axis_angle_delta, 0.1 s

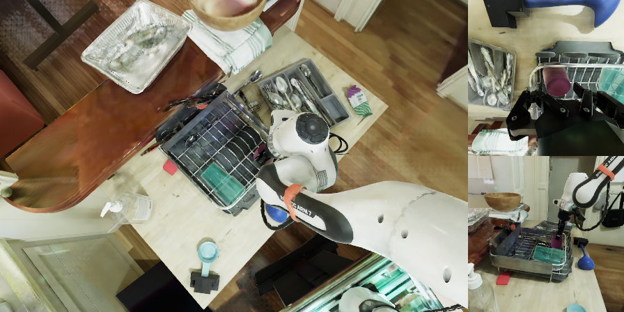R 587 15 127, 18 6 -98, -28 96 1, 74. Camera 442 217 915, 23 -13 -97, -49 -87 0

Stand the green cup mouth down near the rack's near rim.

position: 0.6 -0.3 0.4; rotation: -0.37 -0.81 -0.46 1.2; gripper: 7.4
